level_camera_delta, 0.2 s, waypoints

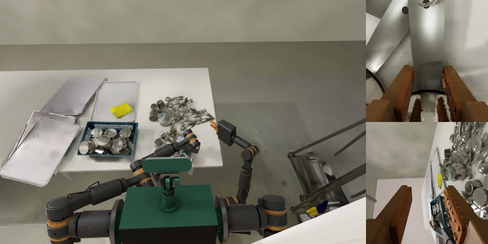R 187 1033 711, -69 18 70, 14 98 -11, 24. L 54 1244 646, 5 99 14, 94 0 -35, 21. Camera 1265, 1 82 57, 100 -2 0

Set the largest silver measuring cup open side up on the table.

R500500500500500500499 L500493499500500500492
